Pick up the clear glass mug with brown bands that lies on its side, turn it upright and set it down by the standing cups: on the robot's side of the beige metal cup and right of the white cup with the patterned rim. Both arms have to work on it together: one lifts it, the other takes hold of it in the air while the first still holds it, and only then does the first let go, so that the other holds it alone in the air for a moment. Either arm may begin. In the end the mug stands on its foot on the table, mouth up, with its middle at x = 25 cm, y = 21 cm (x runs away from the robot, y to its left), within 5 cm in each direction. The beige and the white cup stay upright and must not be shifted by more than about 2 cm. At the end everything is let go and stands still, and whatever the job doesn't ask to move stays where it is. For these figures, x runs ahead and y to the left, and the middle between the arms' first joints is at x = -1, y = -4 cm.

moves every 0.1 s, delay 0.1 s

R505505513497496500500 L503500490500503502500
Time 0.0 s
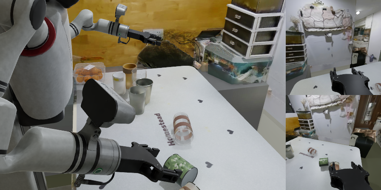C529 R512597347568555548557502418064e422575340 L520594535597524493492501400063e405588505

R510511526494492501500 L506499479500505504500
R512513533493490501500 L508498473500507504500
R513512532493491500500 L507498473500507505500e495494520
R512511530493491500500 L506499475500507505500e493492523
R512512530494491500500 L504499477501507504500
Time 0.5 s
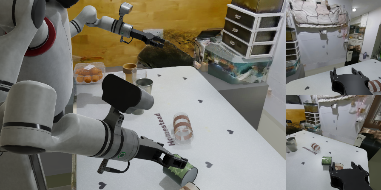C529 R517602361561561551568494427064e427577341 L523594524594531483483498402063e405587509

R512512530494491500500 L504499477501506504500
R512512530494491500500 L505497475501506504500
R512512530494490500500 L504498475500507504500e504494518
R513512531494490500500 L502499474500507505500e504493519
R512511530494490499500 L501498476501506504500
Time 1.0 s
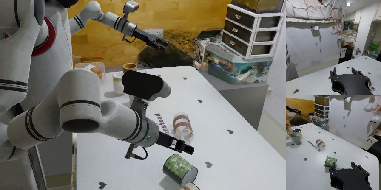C529 R522609376551567554579488440064e436580343 L524594512588538473472496404063e407585516

R512512530495490499500 L501498474501507504500
R512513531495490500500 L500499473500507505500
R512512529495490500500 L500498474500507504500
R513512530495490499500 L499498475500507504500
R513514531495489499500 L498498474500507504500
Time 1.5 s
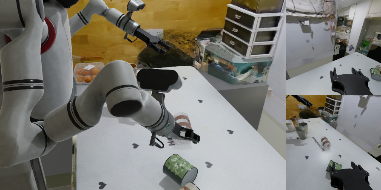C529 R528616391541572555589482457064e448581346 L524593500582545463462493408063e412583521

R512513530496489500500 L498498475501507504500
R512513529496490500500 L497498475500506504500
R512514531496489499500 L496498474500506504500
R511513530497489499500 L495498474500507504500
R511514530497489500500 L494498475500507504500
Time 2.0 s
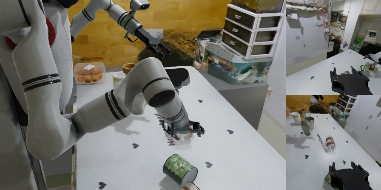C529 R533623406531577557595479477064e460581351 L523592487573550454453488412063e419582524

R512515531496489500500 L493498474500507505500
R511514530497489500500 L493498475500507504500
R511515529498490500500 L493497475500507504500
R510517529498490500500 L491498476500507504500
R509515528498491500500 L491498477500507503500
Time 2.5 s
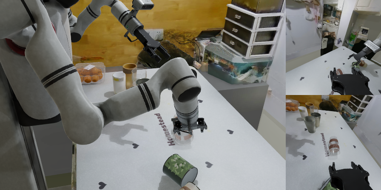C529 R538632420519580557598479496064e472578358 L519592475563556446445484418063e426580526

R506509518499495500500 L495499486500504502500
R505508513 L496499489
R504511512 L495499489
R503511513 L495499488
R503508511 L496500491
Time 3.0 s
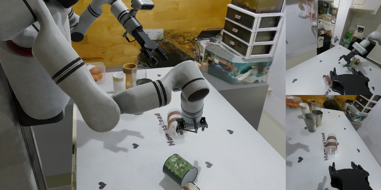C529 R541637429516581557598479502064e478576365 L516591467559557443441482421063e429579525

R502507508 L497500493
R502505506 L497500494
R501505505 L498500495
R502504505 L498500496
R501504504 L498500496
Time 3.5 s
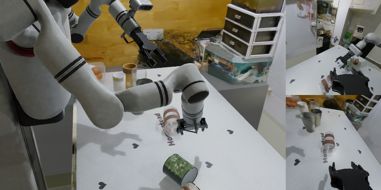C529 R542640432516581557598479502064e479576367 L515591464559557443441482421063e429580524

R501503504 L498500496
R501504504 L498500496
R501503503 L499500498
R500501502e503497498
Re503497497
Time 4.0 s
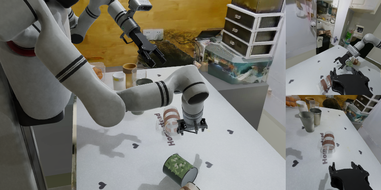C529 R542642434515581557598479503064e479576369 L514591463559557443441482421063e429580523

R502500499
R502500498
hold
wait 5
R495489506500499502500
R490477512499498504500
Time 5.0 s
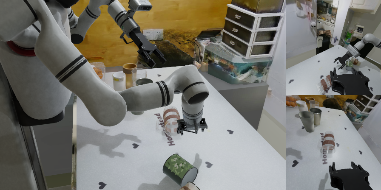C529 R542641434515581557598480502064e480576368 L514591463559557443441482421063e429580523

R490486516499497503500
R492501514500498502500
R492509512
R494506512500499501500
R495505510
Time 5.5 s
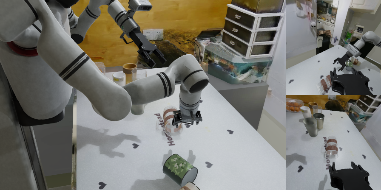C529 R538638440510582557599484505064e482574370 L514591463559557443441482421063e429580523

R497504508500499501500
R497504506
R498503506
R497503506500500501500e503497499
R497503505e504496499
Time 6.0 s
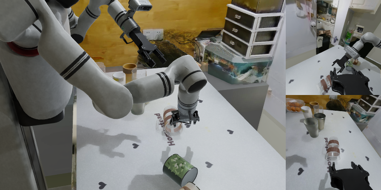C529 R536640443508582557599486506064e482575372 L514591463559557443441482421063e429580523

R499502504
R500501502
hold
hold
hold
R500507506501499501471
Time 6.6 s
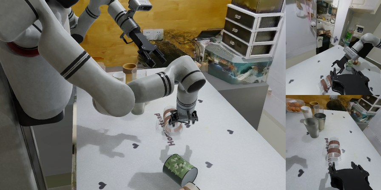C529 R536641444508582557599486506064e482574372 L514591463559557443441482421063e429580523

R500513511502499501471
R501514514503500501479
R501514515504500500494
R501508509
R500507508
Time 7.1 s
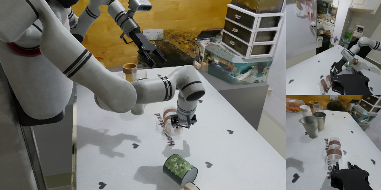C529 R536647449507580560599487506037e483574376 L514591463559557443441482421063e429580523

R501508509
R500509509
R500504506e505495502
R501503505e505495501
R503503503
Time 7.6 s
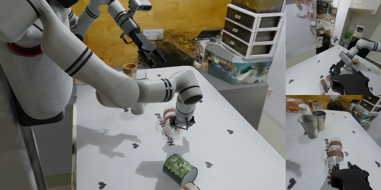C529 R536651452507580560599487506037e484573379 L514591463559557443441482421063e429580523

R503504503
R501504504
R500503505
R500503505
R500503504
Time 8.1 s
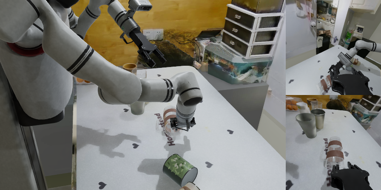C529 R537653453507580560599487506037e485572380 L514591463559557443441482421063e429580523

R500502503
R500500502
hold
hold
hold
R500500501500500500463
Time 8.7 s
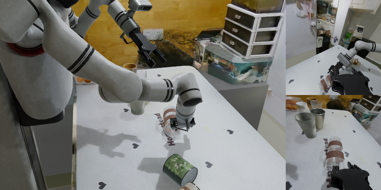C529 R537654454507580560599487506037e485572381 L514591463559557443441482421063e429580523

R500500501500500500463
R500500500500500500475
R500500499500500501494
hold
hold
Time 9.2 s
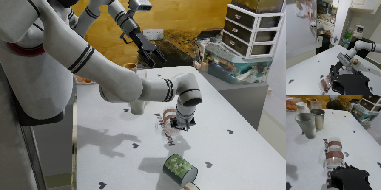C529 R537654454507579560599487506006e485572382 L514591463559557443441482421063e429580523

hold
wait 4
R500492500500503502496
R500484500499506505496
R500481500499510508496
R500482499498512511496
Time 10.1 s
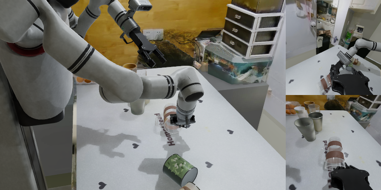C529 R536650454506581559600493499006e486571381 L514591463559557443441482421063e429580523

R499483500498513511496
R499482500497514511496
R498483500497514511496
R498483499497514511496
R498482499498515511496
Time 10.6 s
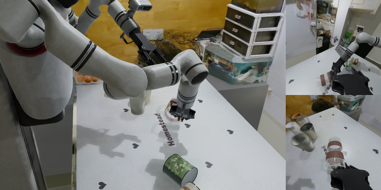C529 R535642453502584553595515473006e488569380 L514591463559557443441482421063e429580523

R497482499498515510496
R496484499497514510496e507491497
R496484499497514510496e508490498
R496483498497515510496
R495483498497515510496
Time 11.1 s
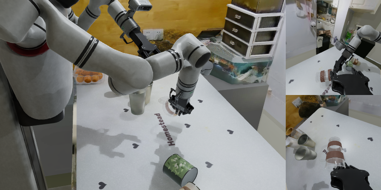C529 R532635451499588548579530447006e491565380 L514591463559557443441482421063e429580523

R493484498497515510496
R493485498497515509496
R493486498496515509496
R492486497496515509496
R492485497496516508496
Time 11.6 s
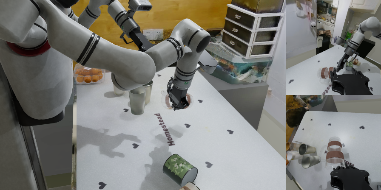C529 R528628449495590543554539425006e493563381 L514591463559557443441482421063e429580523

R491486497496516508496
R491487497496515508496
R491488497496515508496
R491488497496516508496
R490488497496516508496
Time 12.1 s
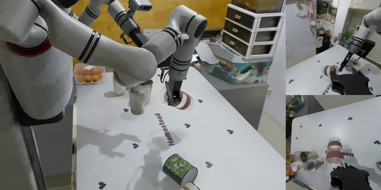C529 R523621447492593537522538410006e494561383 L514591463559557443441482421063e429580523

R489488498496516508496
R489488498496516508496
R489488499495516507496
R489488499495516507496
R489487500495515507496
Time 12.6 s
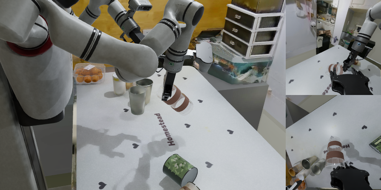C529 R517616445489594531487530405006e494560385 L514591463559557443441482421063e429580523

R489487499495516507496
R490487501495516506496
R491487501495516506496e505489503
R492485502495516506496e507486503
R495484501494516505496
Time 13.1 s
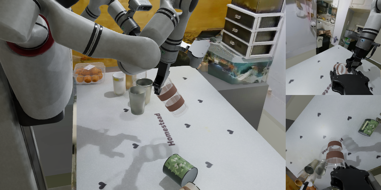C529 R512609444485596526456517412006e496556389 L514591463559557443441482421063e429580523

R496484502494516505496
R497483503494517505496
R498485503495515505496e507481505
R500487503496512504496e507481502
R502492503498507501496
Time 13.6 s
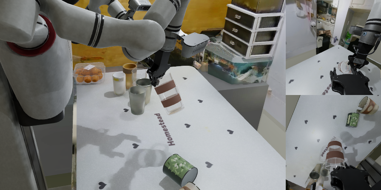C529 R509602445482596520431502427006e498549392 L514591463559557443441482421063e429580523

R502497503
hold
hold
hold
L504507493500500501460
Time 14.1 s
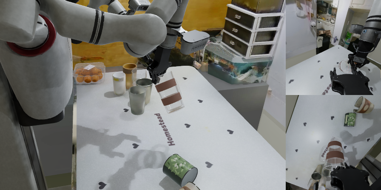C529 R510601445483597519428501430006e499547393 L514591463559557443441482421063e430581523

L509514487500500501460
L512515485500500500470
L511512488500500500489
L509509491e503499500
L506505495e502496506
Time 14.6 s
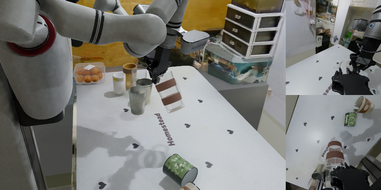C529 R510601445483597519428501430006e499547393 L518597457559558443441482421022e431582518

L505504497
L505504497
L505505496
L505504496
L505504495e502497505
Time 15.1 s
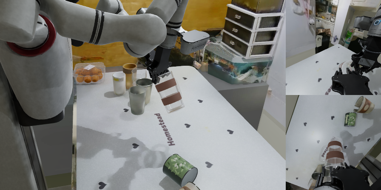C529 R510601445483597519428501430006e499547393 L521599455559558443441482421022e432582519

L505504495e503496507
L504504498
L503502500
hold
hold
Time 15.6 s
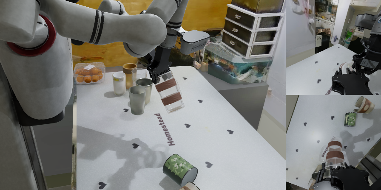C529 R510601445483597519428501430006e499547393 L522600454559558443441482421022e433581520

hold
L500500501500500500479
L500500500500500500479
L500500500500500500489
L499499498
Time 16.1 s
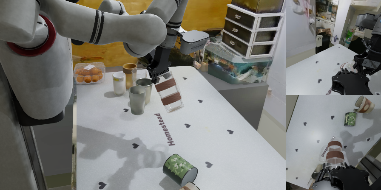C529 R510601445483597519428501430006e499547393 L523601454559558444442482421005e433581520

L499499498
L499499498
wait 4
R501500499500500500518
R501499499500500500518
R504480496500500500515
R505462492 L502499502
R508457483e511463486 L503500503
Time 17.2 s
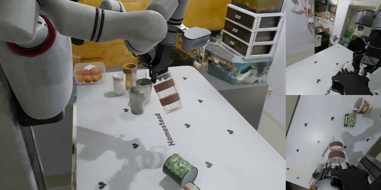C529 R511596445483597520428501431021e500544392 L522601453558558443441482422005e433581520

R509462474e511465477 L502501503
R511468469 L502501502
R509473468 L502500502
R503485480
R500495492e501493492
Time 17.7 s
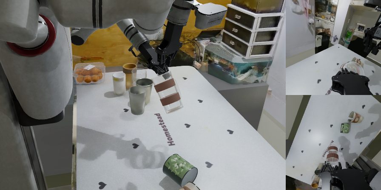C529 R516580433484597520428502430021e504531385 L522601454558558443441482421005e433581520

R497500499e501496496
R498500499
R497500499
R497500499
R498500499
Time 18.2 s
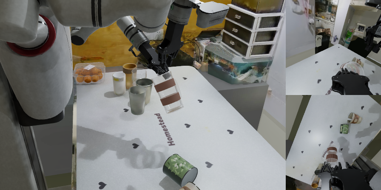C529 R516579432484597520428502430021e504529383 L522601454558558443441482421005e433581520

hold
hold
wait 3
L491497511502500502497
L483494522505500505497
L478493528507500506497
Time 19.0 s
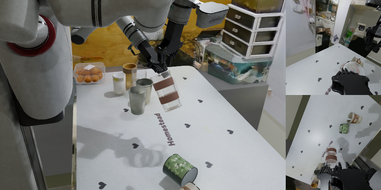C529 R516579432483597520428501430021e504529383 L520600457557560444442482421005e433579522

L478493529508501506497
L480494525507501506497
L481493526507501506497
L479493528508501506497
L481494527507500505497
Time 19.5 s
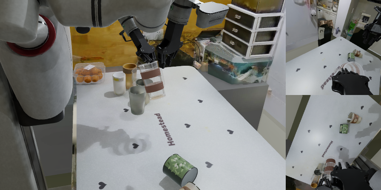C529 R516579432483597519428501430021e504529383 L510596470550572452444485419005e436571533

L481495527507500505497
L479494529507501506497
L481495528507501506497
L482496528507500506497
L480496530508500506497
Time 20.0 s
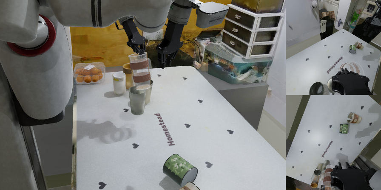C529 R516579432483597519428501430021e504529383 L500593484542581460444488418005e436561541

L482496529507500506497
L482499529507500506497
L481500532507500507497
L481501530507499507497
L482506530507499506497
